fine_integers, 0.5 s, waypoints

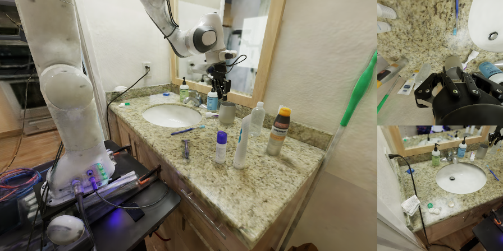R 569 -178 160, 19 -17 -97, 41 91 -8, 40. Camera -101 -568 383, 66 60 -45, 68 -74 1
56924,-17790,15979,6021,28508,-1879,4016

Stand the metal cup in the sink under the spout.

60498,-20082,15408,5984,26753,-2378,4019
